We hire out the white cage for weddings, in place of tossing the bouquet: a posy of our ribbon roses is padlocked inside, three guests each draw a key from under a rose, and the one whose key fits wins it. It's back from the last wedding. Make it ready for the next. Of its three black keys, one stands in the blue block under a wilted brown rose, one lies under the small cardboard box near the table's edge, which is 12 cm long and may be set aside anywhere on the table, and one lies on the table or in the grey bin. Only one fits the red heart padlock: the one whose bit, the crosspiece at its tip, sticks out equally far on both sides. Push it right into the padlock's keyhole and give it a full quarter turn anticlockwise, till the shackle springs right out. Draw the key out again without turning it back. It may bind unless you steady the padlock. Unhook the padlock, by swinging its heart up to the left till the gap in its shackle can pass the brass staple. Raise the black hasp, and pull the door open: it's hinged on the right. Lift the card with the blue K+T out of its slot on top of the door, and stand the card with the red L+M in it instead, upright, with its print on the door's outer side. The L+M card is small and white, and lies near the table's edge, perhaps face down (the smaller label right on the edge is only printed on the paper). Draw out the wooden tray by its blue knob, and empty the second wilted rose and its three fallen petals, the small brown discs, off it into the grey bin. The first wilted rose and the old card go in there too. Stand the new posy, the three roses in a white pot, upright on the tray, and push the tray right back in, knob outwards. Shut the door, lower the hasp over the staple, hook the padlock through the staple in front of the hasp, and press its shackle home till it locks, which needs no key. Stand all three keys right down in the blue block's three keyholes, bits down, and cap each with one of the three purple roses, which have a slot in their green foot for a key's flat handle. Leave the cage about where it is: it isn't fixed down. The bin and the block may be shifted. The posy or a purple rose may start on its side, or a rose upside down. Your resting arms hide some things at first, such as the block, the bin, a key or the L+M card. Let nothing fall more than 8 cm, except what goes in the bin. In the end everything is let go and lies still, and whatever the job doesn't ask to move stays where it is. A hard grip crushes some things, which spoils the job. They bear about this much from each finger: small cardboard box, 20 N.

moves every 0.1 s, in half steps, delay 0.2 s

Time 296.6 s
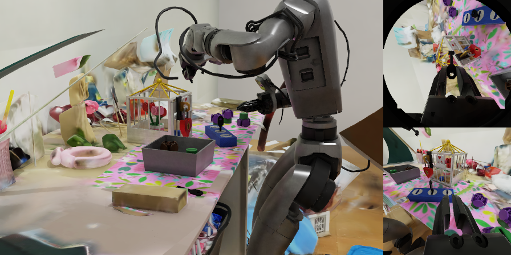C513 R536571602405514472472500596007e597529615 L498541560482561577520579442017e528518484

L528524559477554542490
L527526557477554544490
L527530557479552544490
L525534558480552546490
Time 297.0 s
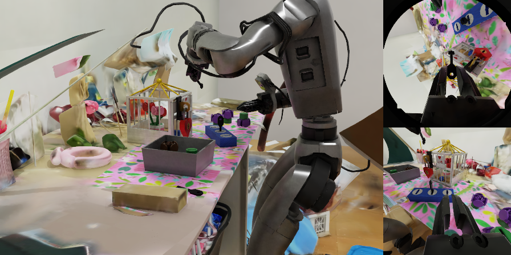C513 R536571602405514472472500596007e597529615 L505545572495570571474568431017e519520497

L525538558480552548490
L525540558482552549490
L525544558484552549490
L525546558485550551490
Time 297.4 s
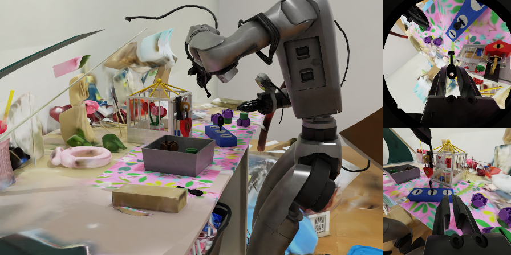C513 R536571602405514472472500596007e597529615 L511551582498578563437547439017e513521510

L522548552487546550490
L519548549488542548490
L515548540490534539490
L512546534493528532490
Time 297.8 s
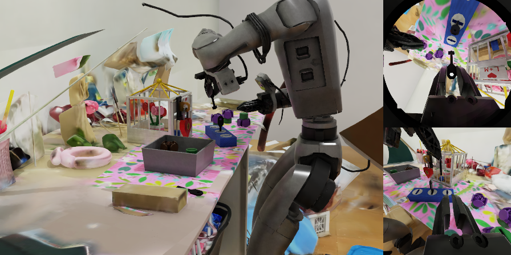C513 R536571602405514472472500596007e597529615 L516561591494583555411521459017e513522523

L508530525497520521490
L502516520500514516490
L502500518502508510490
L502492516505504505490
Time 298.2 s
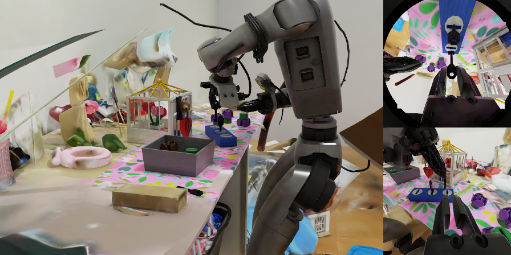C513 R536571602405514472472500596007e597529615 L519570594489586550404503473017e514523530

L502486516507502503490
L501484514507502503490
L501486514507502503490
L502486516507502503490
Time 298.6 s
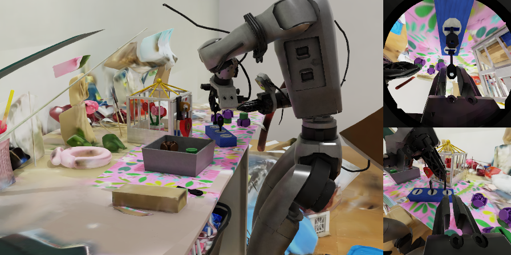C513 R536571602405514472472500596007e597529615 L519571594488586550403500475017e515523531

L502484516507502503490
L501484514506502501490
L501484514506502501490
L502484516506502501490
L502484516507500503490
